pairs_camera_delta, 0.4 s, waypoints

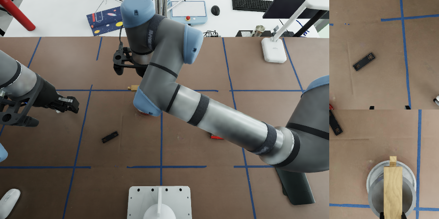R -65 -94 591, -2 41 91, -2 -91 40, 25. L -339 0 493, -1 35 94, -100 -9 2, 46. Camera 696, 1 -35 -94

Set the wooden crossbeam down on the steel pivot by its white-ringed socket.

R: position x=+1 y=+2 z=+3 rotation rx=+0.2 ry=+0.2 rz=+0.1 grip=+21 | L: position x=+2 y=+3 z=+3 rotation rx=-0.3 ry=-1.8 rz=-2.3 grip=-8
